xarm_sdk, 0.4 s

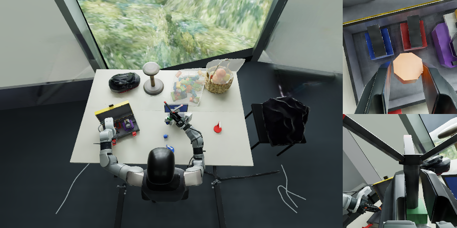R 381 -35 225, 65 71 27, 72 -47 -50, 16. L 347 355 63, 56 9 -82, 16 -99 0, 29. Camera -144 -41 1193, 47 1 -88, 1 -100 0
right.set_servo_cartesian([381.2, -34.6, 224.8, -61.7, -55.4, -66.3])
right.set_gripper_position(163)
left.set_servo_cartesian([347.1, 354.7, 63.3, 179.8, -34.4, 9.0])
left.set_gripper_position(300)

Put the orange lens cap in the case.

right.set_servo_cartesian([381.1, -34.4, 224.5, -61.9, -55.3, -66.2])
right.set_gripper_position(0)
left.set_servo_cartesian([346.6, 353.6, 27.9, 179.7, -34.4, 9.0])
left.set_gripper_position(0)
